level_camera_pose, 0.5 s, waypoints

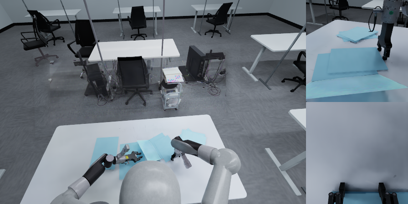R 174 1170 492, 0 100 -1, -88 0 -47, 59. L -126 1124 493, 84 42 35, 40 -5 -91, 25. Camera 1183, -1 71 70, 100 2 0
R543792373500600499412500453059 L469781373584542535540495409025

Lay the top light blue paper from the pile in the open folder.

R542792376500600500412500452060 L469781373584542535540495409024
